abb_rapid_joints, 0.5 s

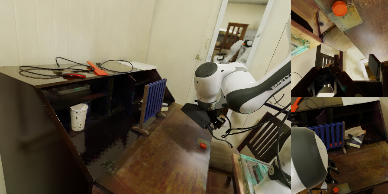R joints -37 -22 33 -165 -36 128 146, 269 -163 121, -25 -61 -75, 83 -53 14, 52. Camera 344 588 430, 33 -89 -33, -90 -39 16
MoveAbsJ [-37.4,-22.1,33.2,-164.7,-36.1,128.2,145.8], vmax, fine, tool0;
g_MoveTo 52.4;

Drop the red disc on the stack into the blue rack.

MoveAbsJ [-41.9,-3.5,37.2,-159.6,-48.6,125.9,156.6], vmax, fine, tool0;
g_MoveTo 52.7;
